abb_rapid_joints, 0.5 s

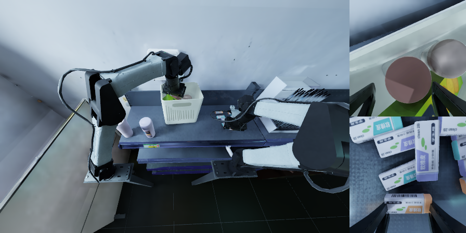R joints -13 76 36 -39 0 -2, 224 -361 21, 19 -4 -98, -19 -98 0, 52. L joints -45 124 122 -68 -11 -24, 374 -21 167, 38 -12 -92, -33 -94 -2, 71. Camera -83 3 553, 61 -3 -79, -3 -100 2
T_ROB_R: MoveAbsJ [-13.0,76.2,35.9,-38.6,-0.2,-2.5], vmax, fine, tool0;
T_ROB_R: g_MoveTo 51.9;
T_ROB_L: MoveAbsJ [-44.9,123.5,122.4,-67.7,-11.0,-23.6], vmax, fine, tool0;
T_ROB_L: g_MoveTo 70.9;

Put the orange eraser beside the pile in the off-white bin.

T_ROB_R: MoveAbsJ [-7.1,75.2,62.0,-62.8,-0.3,3.8], vmax, fine, tool0;
T_ROB_R: g_MoveTo 41.2;
T_ROB_L: MoveAbsJ [-41.8,105.6,116.0,-65.3,-5.8,-21.2], vmax, fine, tool0;
T_ROB_L: g_MoveTo 70.7;
